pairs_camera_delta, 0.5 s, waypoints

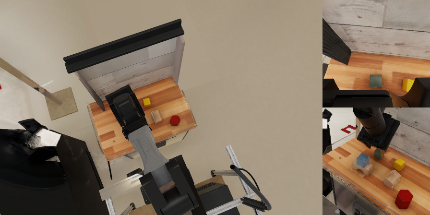R -129 24 950, -31 -34 89, 88 -46 12, 52. Camera 975, 0 -27 -96

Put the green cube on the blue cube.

position x=-12 y=-14 z=+36 rotation rx=-0.8 ry=+0.2 rz=-0.8 grip=-1
